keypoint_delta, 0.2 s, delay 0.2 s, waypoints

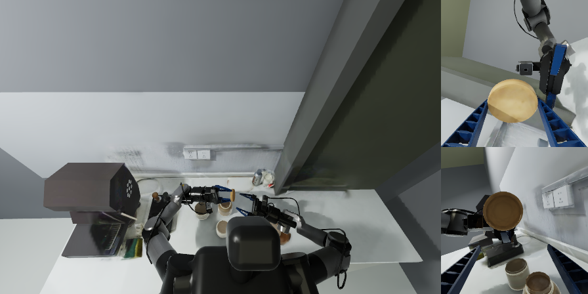R 124 958 441, -93 -18 32, 28 23 93, 100. L 68 901 452, 96 -24 -16, 19 94 -27, 68. Camera 1200, 1 74 67, 100 -1 0

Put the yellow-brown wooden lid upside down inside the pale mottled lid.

R502461494510468492499488499 L502503495501475511494497505
